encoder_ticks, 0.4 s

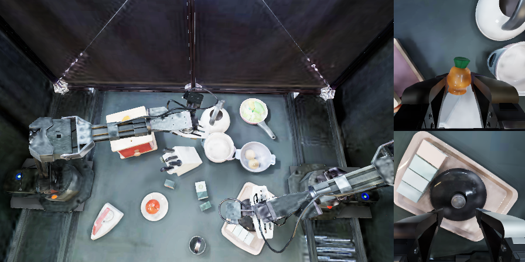R joints 19 -11 43 -1 57 19, -88 -226 69, 1 1 -100, 100 3 1, 47. L joints 16 26 -15 15 77 -65, 182 19 122, 26 3 -96, -22 -97 -9, 26. Camera -140 -26 922, 38 1 -93, 3 -100 0
2267,1925,2536,2038,2691,2266,47,2235,2341,1878,2221,2925,1313,26

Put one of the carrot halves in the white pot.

2267,1925,2536,2038,2691,2266,46,2202,2451,1698,2232,2964,1375,15
